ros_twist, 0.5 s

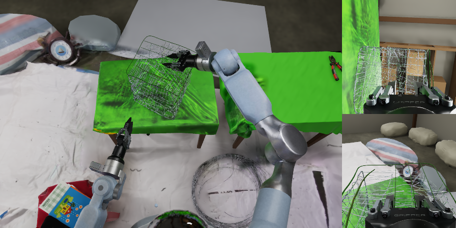R 758 37 284, 41 75 -52, 89 -45 5, 42. L 506 188 196, 97 -24 -10, 12 4 99, 36. Camera 64 11 1231, 42 1 -91, 0 -100 0

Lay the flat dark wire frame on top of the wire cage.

right_twist: {linear: {x: 0.000, y: 0.000, z: -0.001}, angular: {x: 0.00, y: 0.00, z: -0.02}}
right_gripper: {position: 0.060}
left_twist: {linear: {x: 0.000, y: 0.000, z: 0.000}, angular: {x: 0.00, y: 0.00, z: 0.00}}
left_gripper: {position: 0.036}
